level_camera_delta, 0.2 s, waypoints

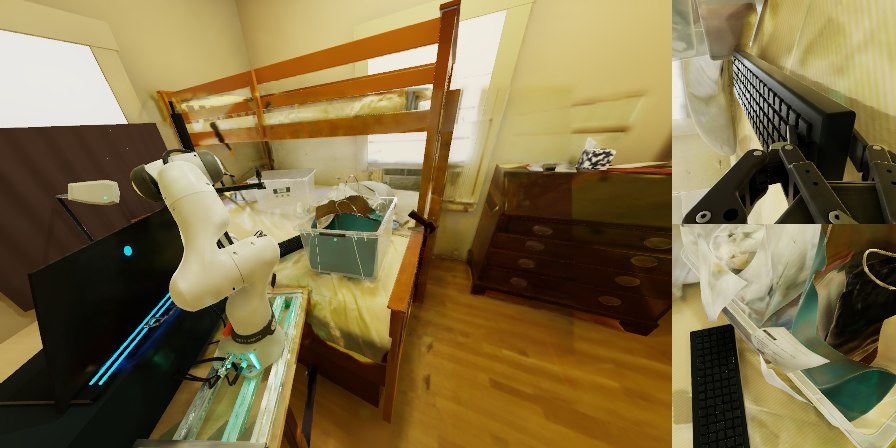R -388 636 899, 68 38 63, -27 93 -27, 43. Camera 661, -4 46 89, 100 8 0

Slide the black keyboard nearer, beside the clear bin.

R501500502500501501517
